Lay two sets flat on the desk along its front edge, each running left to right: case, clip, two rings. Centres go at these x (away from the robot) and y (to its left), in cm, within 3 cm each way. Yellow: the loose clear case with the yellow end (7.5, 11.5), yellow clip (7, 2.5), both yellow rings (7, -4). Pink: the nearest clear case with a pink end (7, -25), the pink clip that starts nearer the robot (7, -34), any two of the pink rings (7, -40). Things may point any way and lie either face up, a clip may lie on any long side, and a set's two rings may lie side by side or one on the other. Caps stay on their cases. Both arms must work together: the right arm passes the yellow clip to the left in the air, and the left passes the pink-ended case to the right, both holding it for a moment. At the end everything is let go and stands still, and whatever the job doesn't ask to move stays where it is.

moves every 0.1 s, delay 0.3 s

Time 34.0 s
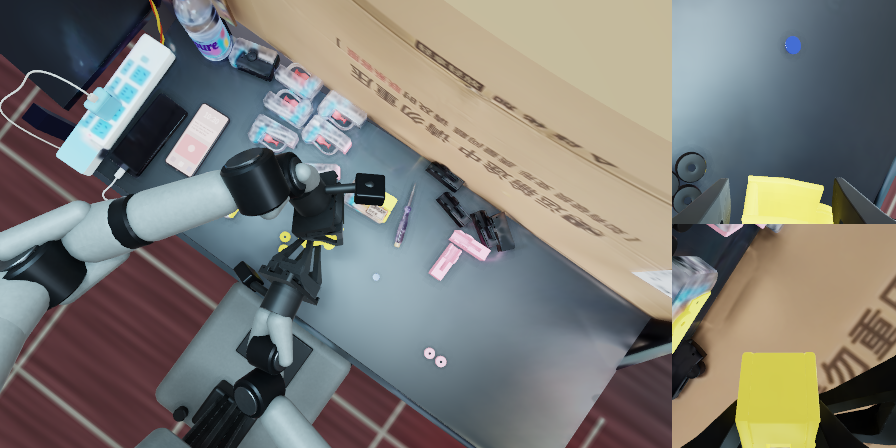C585 R487681260539530587463418545023e511648148 L498678260538581456496454411034e409627246

L500499502500500500489e499492503
L500498502500500500494e499491503
L500497502501500500494
L500499500500500500494
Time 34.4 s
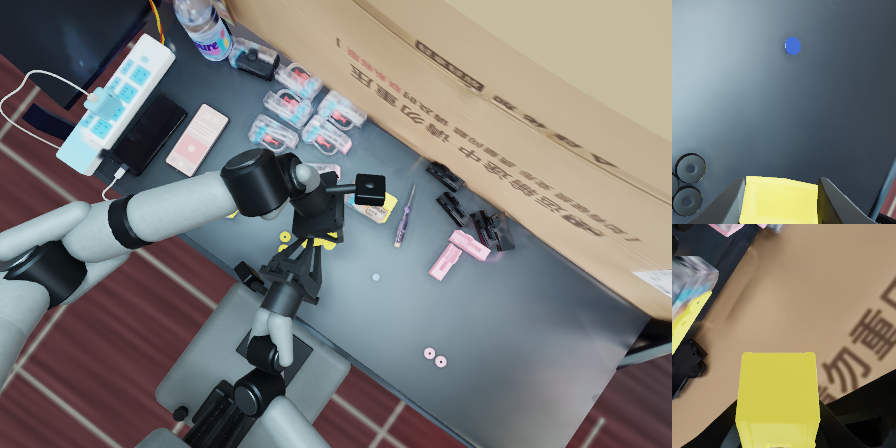C585 R488681260540530587463419545023e511648148 L499678260538581456496454411026e409627246

L500499500500500500505
hold
hold
R494496489500499500517 L499500500500500500490
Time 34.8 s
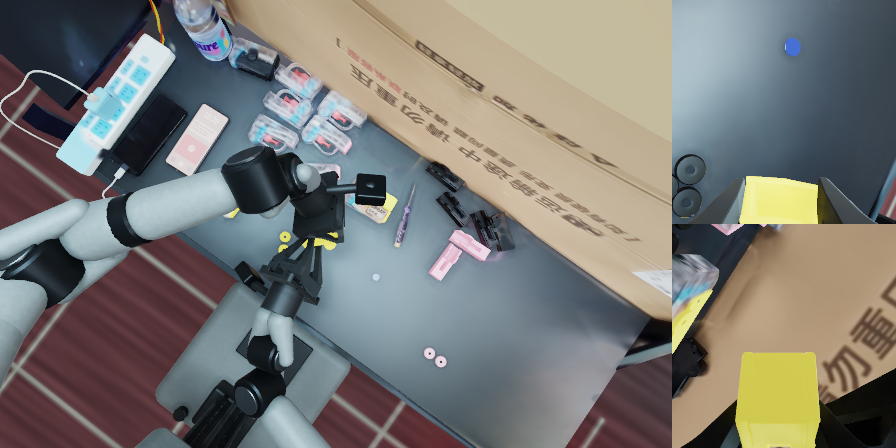C585 R488681260540530587463419545023e511648148 L499678260538581456496454411026e409626247

R489492478500499500517
R496492470493496499512
R513493469487495498500 L500501499
R536494473478491495500 L491505499504505502490
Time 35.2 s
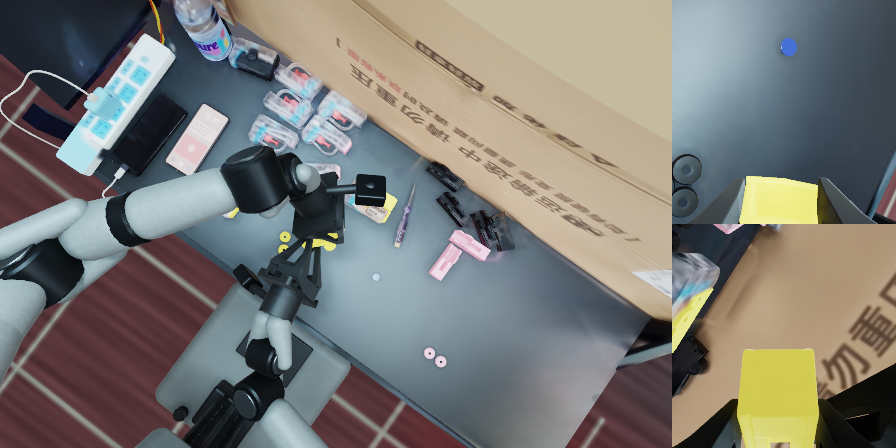C585 R485680257539530587463418545032e513646146 L499678260538581456496454411026e409626247

R548500476471487493500 L483509499509510503490
R565497485469486491500 L468515501515517506490
R571495493470486492500 L458518502519522508490e473469506
R573496502472486493500 L451519503522525509490e471466504
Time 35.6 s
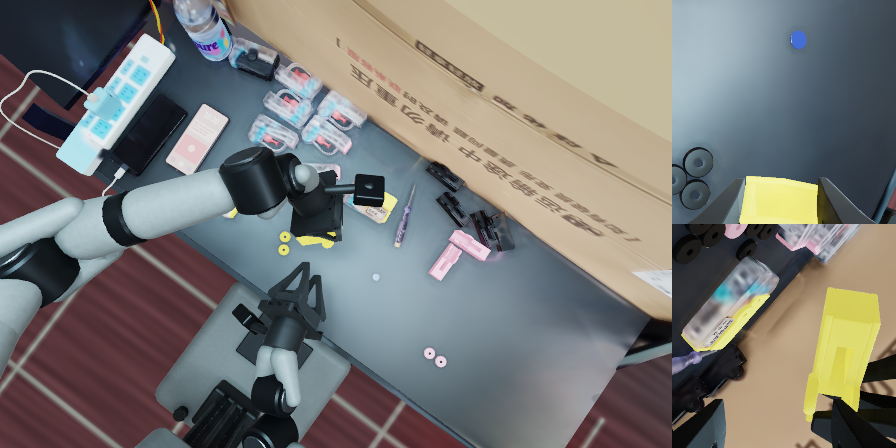C585 R489681244528552581456432559038e523631138 L497679260535584459493458409026e407624247

R573499507473486494500 L451517507524525509490
R568499511475488495500 L455518508523523508490
R559497514477488496500 L458519505520521508490
R546500514480489497500 L471526504514515505490
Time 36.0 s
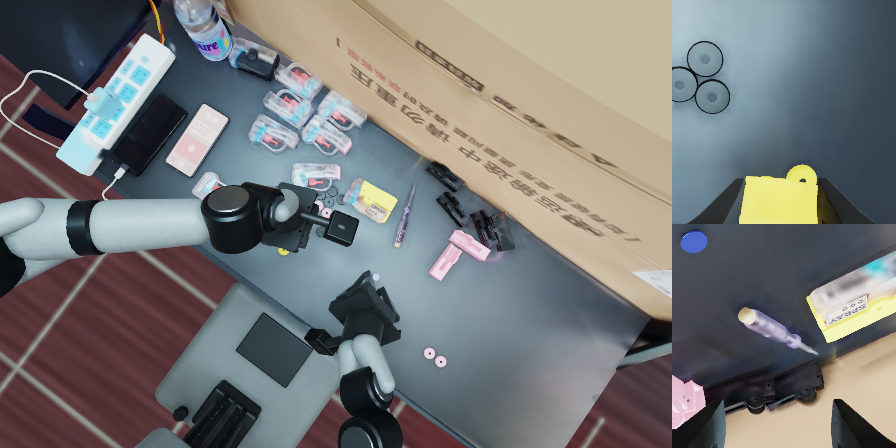C585 R517683240520581555436468570038e530607135 L480687260514596476466482408026e397614249

R539502513483491497500 L484532503508509503490
R521511510490494498500 L493532501504504501490
R507517509496496499500 L496531495
R499516506 L500522494
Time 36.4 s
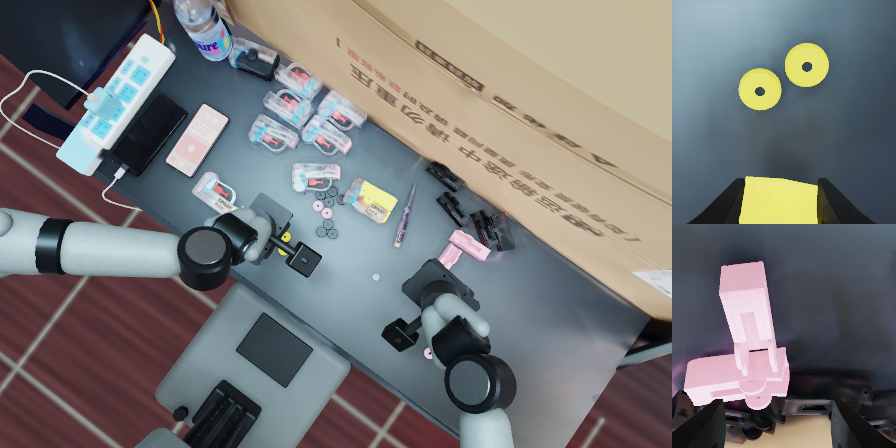C585 R542685243518594528425495565038e530603149 L466696262501600499443500418026e391608248

R499514502 L501515496
R499505502 L501508497
R500500502 L501505497
R500498502 L501503498
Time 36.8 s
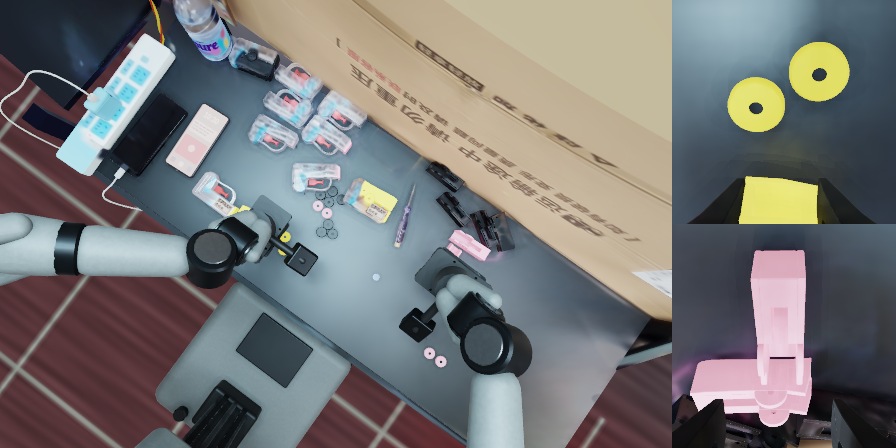C585 R546690246519596522421501562038e527606159 L465704263501600501442501419026e391612247

R500498502 L500502498
R501498502 L500502497
R500498502 L500502497
R500498502 L500502498
L500501498
hold
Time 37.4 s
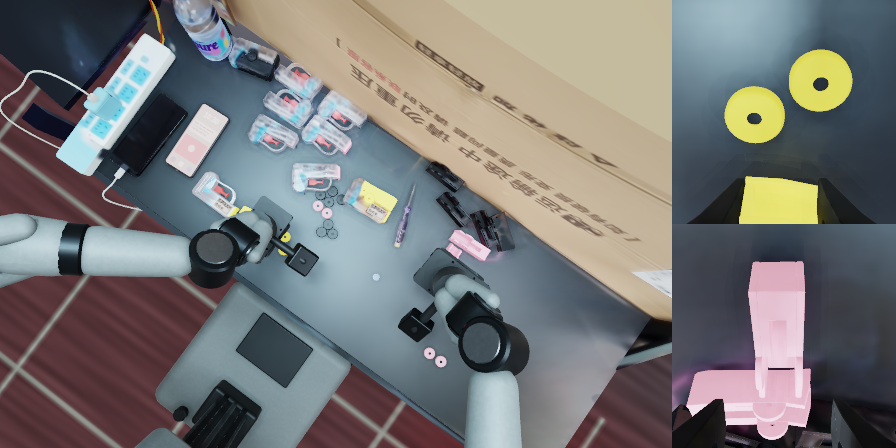C585 R546691245519596522421501562038e527607159 L465706262501600501442501419026e392613247

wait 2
R499507498 L500494500500500500540
R499515496500499500500 L500487500499500500540
R499523496 L501473503499497501531
R498527496 L501460509500495501511
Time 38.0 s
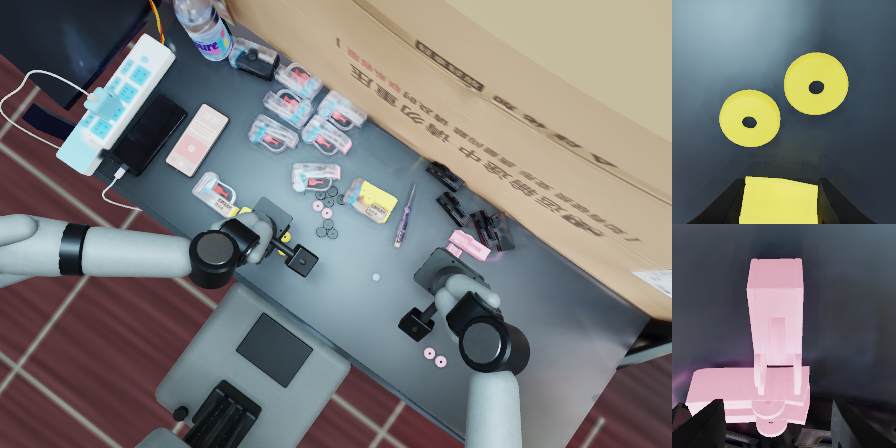C585 R546691246518596522421501562038e527607159 L465707262500600501441501419026e392614247

R498521498 L514462525500484500500
R498514499 L526467542500474500500
R499510500 L531475546500471500500
R499510499 L534479538498472500500
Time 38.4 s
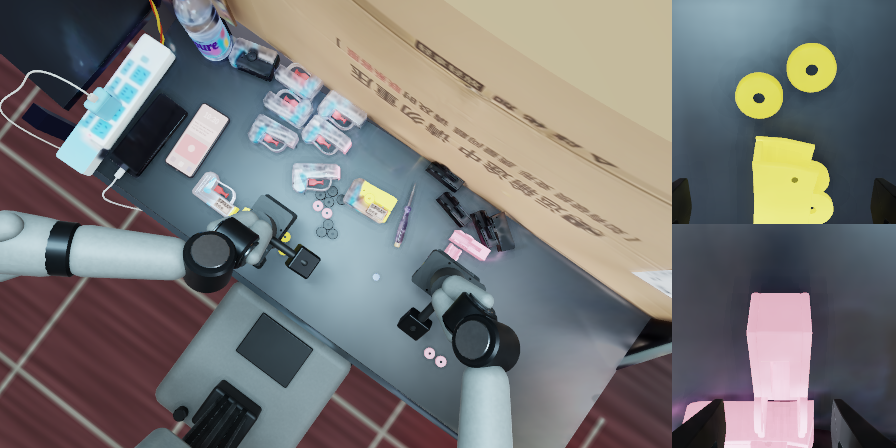C585 R546698245519596523421501561038e527611160 L466699262500600500442501419066e391609248

R499511498 L530483532498475499500
R500511498 L527486528498479499500
R500510498 L518501516498487500500
R500509499 L511513507499493499500
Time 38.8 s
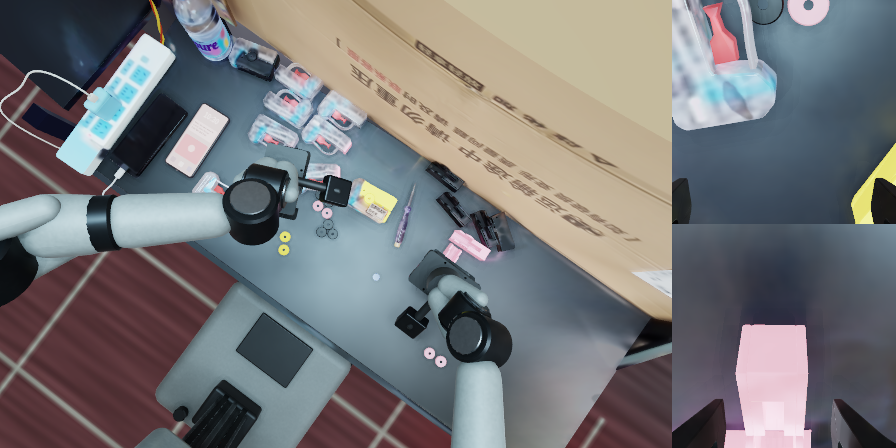C585 R546702245518596523420501560038e526613161 L477688283499600502482502402066e407610249

R500505500 L506515501499497499500
R500503500 L500514500
L500505501
L502499502
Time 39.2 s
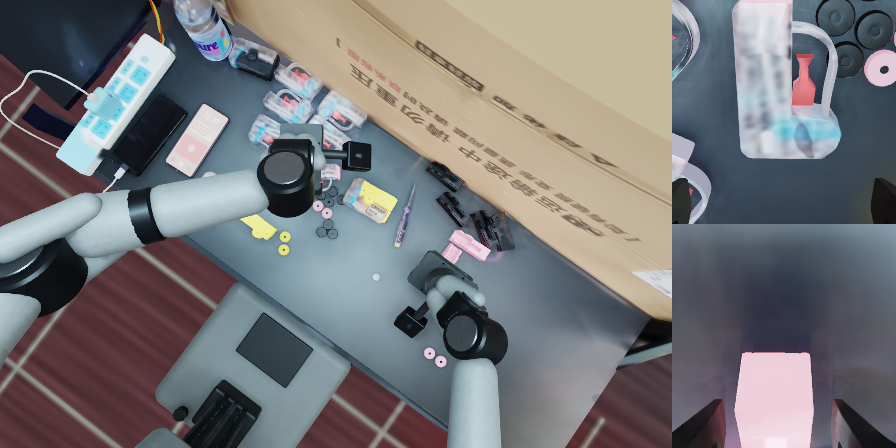C585 R546705245518596523420501560038e525615161 L483688289500600501499501400066e418612247

L502498502
L501498502
L501498502
L500498502
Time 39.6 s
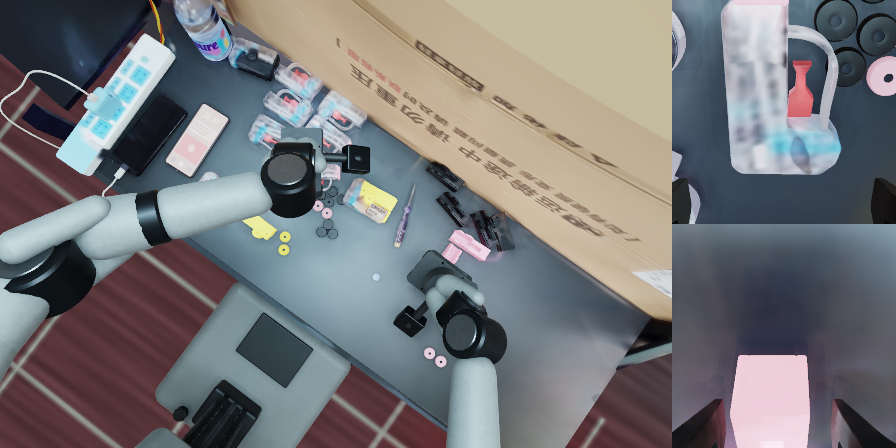C585 R546706245518596523420501561038e525615162 L483691289500600501499501400066e419614246

L500498502
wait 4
R500500500500499500491 L494506499
R500500500500499500491 L488512498
R500500499500500500482 L489523498
R500499499500500500482 L493531498
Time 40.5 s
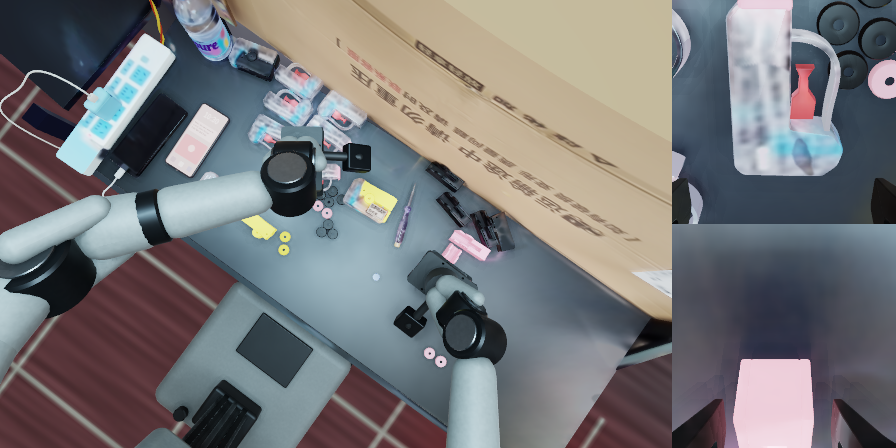C585 R546706245518596523420501561036e525615161 L483691290500600501499501400066e418615246

R500492499500500500485 L497526497
R499485500500500500485 L501517496
R499472495500500500491 L503510498
R500460490500500499491 L502509500
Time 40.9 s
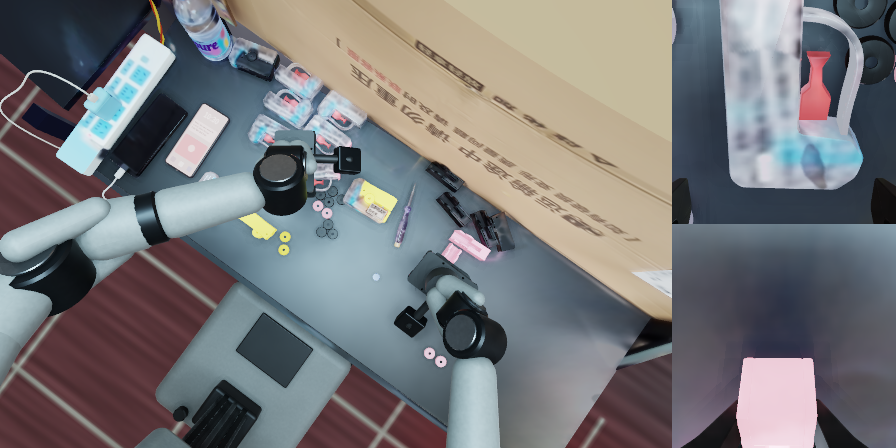C585 R545706245518596523420500560022e525614161 L479699290500600501500501400066e416619246

R492470468500499498491 L502508500
R484486449 L501509498
R480501433 L501506498
R482502432 L501502499
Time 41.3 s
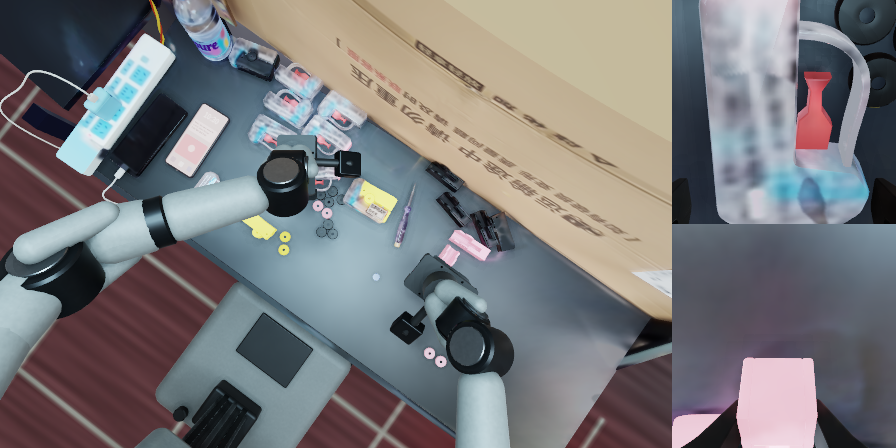C585 R542695243517596524420499559022e528608155 L480704290500600501500501400066e418621245

R485505444499501499490
R487510455
R494519474
R494526487
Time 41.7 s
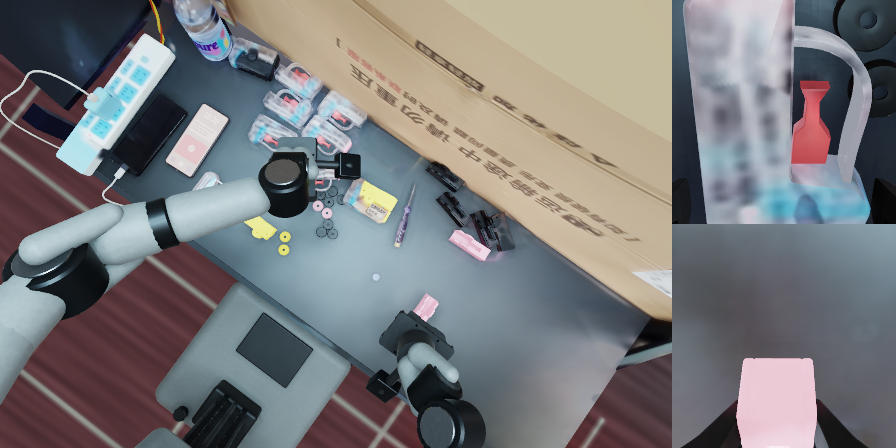C585 R531696218516596523419500559023e530600136 L480705289500600501500501400066e418622245

R498524495
R497516499
R498506501
R499502500
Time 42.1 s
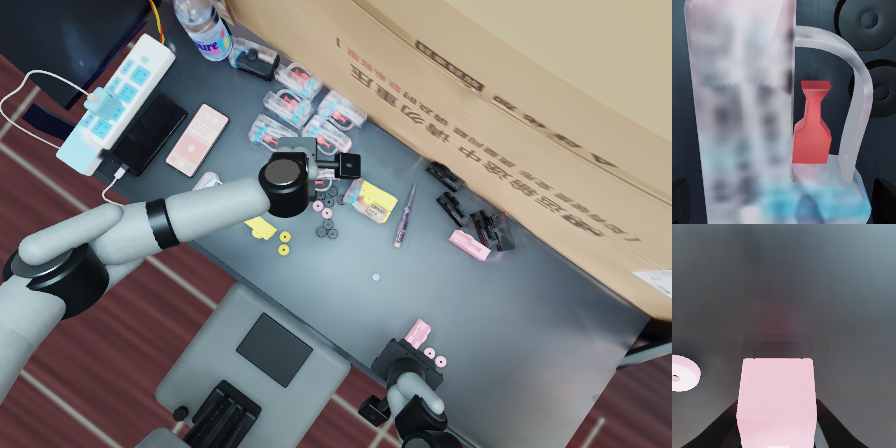C585 R530701209518596523420501559023e530599129 L480705289500600501500501400066e418623245

hold
hold
R500494500500499500540 L500500500500501500491
R500487500500499500540 L500500500500501500491
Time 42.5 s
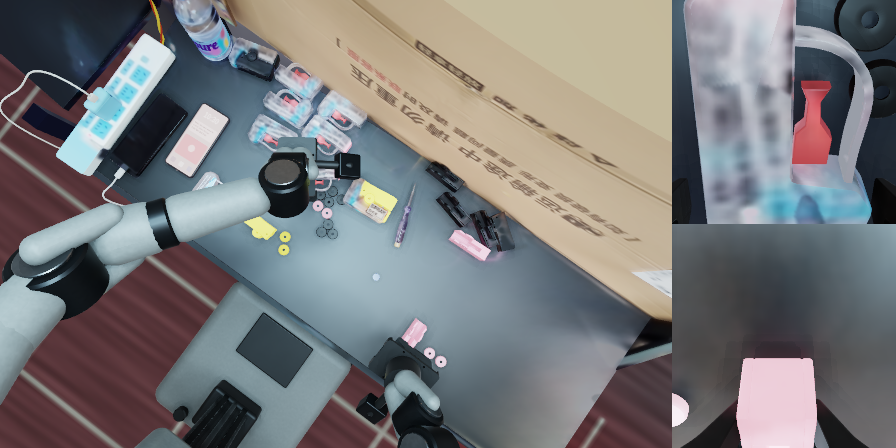C585 R529705209518596523419501559023e530601130 L480706289500600501500501400066e418623245

R497474504499503507540 L499500499500500500482
R497464507498507513521 L499500500500500501482
R498468515498512521508 L500495499500500501482
R496480517496516528500 L499490500500500500491
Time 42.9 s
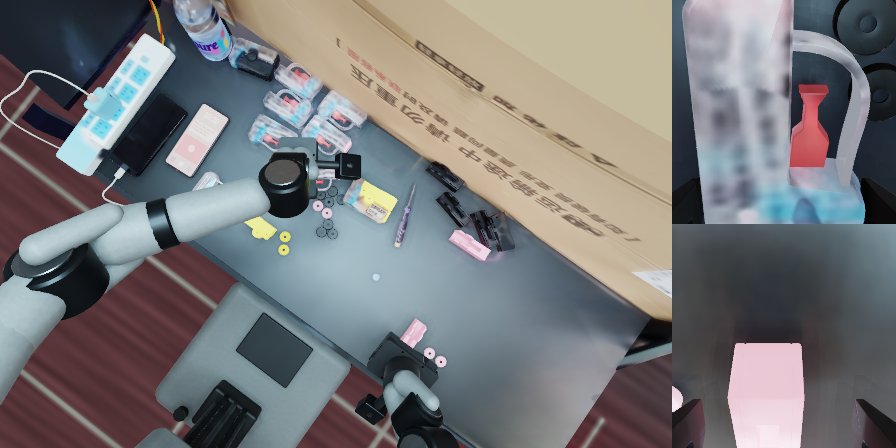C585 R527703209515596522419499559059e530600131 L480706289500600501499501400056e418623245

R492489518495518531500 L499478499499500499491
R483493520495516533500 L499467499499500499491
R483495519494516533500 L502463492496503489490
R485494519494516533500 L506464483492507478490
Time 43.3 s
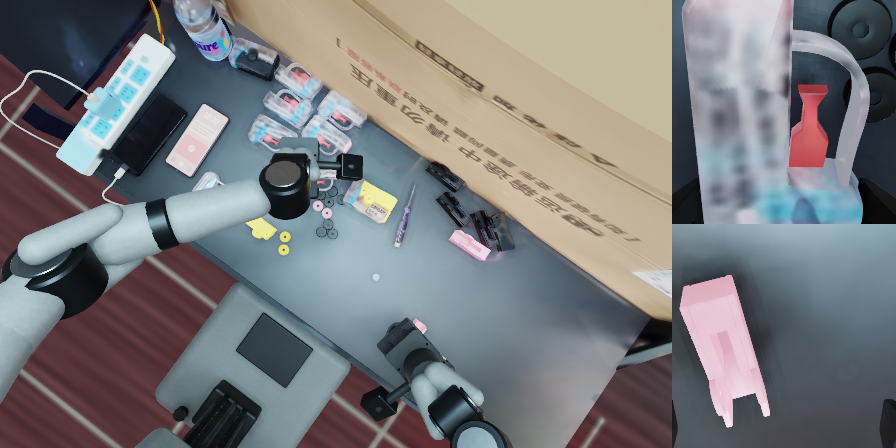C585 R526691215487597518437478574073e530598134 L481703289501600501498501400055e416622245

R485493519495516533500 L502477482490508474490
R485493520496516533500 L496493482490507475490
R486494519495516532500 L499499476489508474490
R486494519495516532500 L503497474489509473490
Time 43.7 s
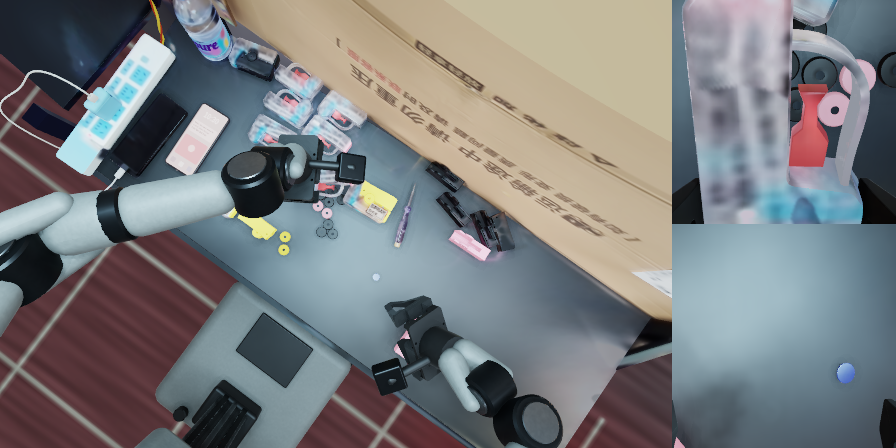C585 R521687223447582519473462588073e531607143 L486687284524597493489496401055e404620248

R486492519495516533500 L505495475489509473490
R487493519495517533500 L504496475489508473490
R488495517495516531500 L505495473488509473490
R489494516495514530500 L505494472488510473490
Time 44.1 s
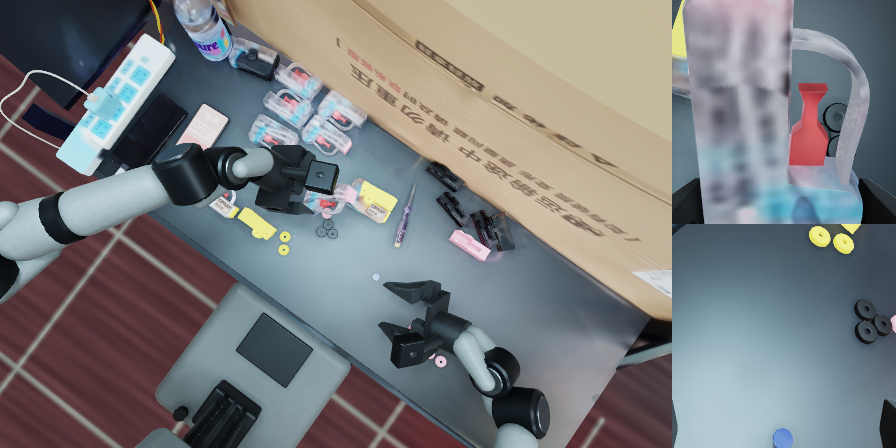C585 R516683232421552531513465593073e529617148 L489683275557578476473490404055e386629245

R489493515496512526500 L506492473488510472490
R488494515497510522500 L507492475488509472490
R487495516498509517500 L508491474488509473490
R484496516499507513500 L508490477489509475490
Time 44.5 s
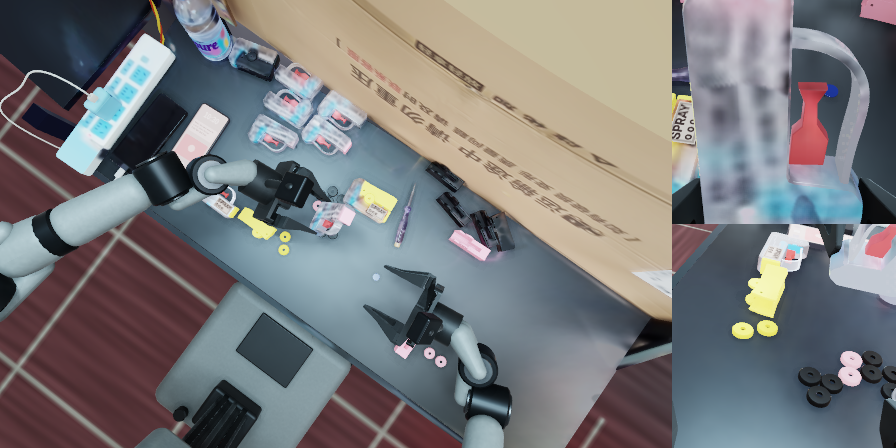C585 R512680239414518548546485588073e526626148 L492679266578546458457492410055e379639238

R485497512500503507500 L507491484492506481490
R489499508500501503500 L506492488495504486490
R495500504 L503494494497502492490
R498500501 L501496499498501497490
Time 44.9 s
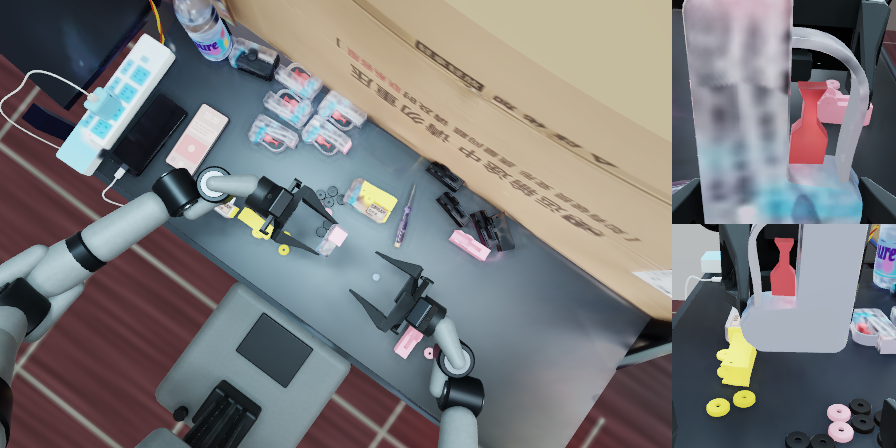C585 R507678245418501557557498582073e525631147 L495677257582511444444497417055e382651231

L499497501
L499496501
L500496501
L499497501
